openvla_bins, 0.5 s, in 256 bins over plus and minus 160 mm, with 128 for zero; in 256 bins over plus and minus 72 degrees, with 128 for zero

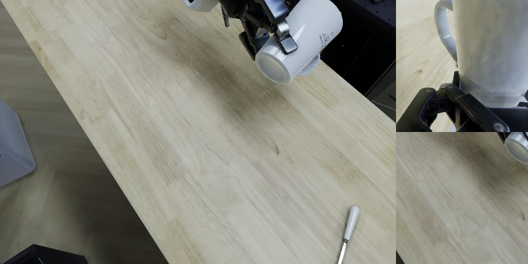R 137 -114 486, 47 87 -17, 3 -21 -98, 73. Camera 535, 0 -45 -89

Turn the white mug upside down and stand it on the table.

129 169 106 78 48 143 96
